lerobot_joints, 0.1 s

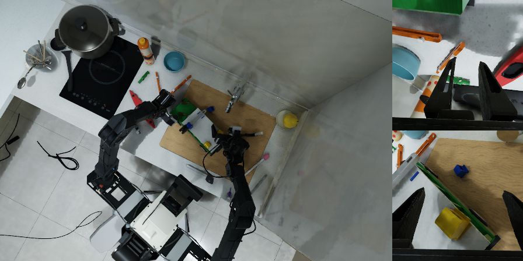R joints 40 118 -103 -6 5 2, 493 54 137, 51 70 -50, 59 -71 -39, 92. L joints -4 89 -70 22 17 97, 392 355 87, 30 23 -92, -95 16 -27, 25. Camera 237 8 1458, 12 10 -99, 65 -76 1
{"right_j1.pos": 40.3, "right_j2.pos": 118.3, "right_j3.pos": -103.2, "right_j4.pos": -6.1, "right_j5.pos": 4.7, "right_j6.pos": 1.9, "right_grip.pos": 99, "left_j1.pos": -3.9, "left_j2.pos": 89.2, "left_j3.pos": -69.6, "left_j4.pos": 22.2, "left_j5.pos": 16.9, "left_j6.pos": 97.0, "left_grip.pos": 27}

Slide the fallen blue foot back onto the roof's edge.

{"right_j1.pos": 40.3, "right_j2.pos": 118.3, "right_j3.pos": -103.2, "right_j4.pos": -6.1, "right_j5.pos": 4.7, "right_j6.pos": 1.9, "right_grip.pos": 100, "left_j1.pos": -2.4, "left_j2.pos": 91.9, "left_j3.pos": -69.6, "left_j4.pos": 19.7, "left_j5.pos": 18.9, "left_j6.pos": 106.7, "left_grip.pos": 26}
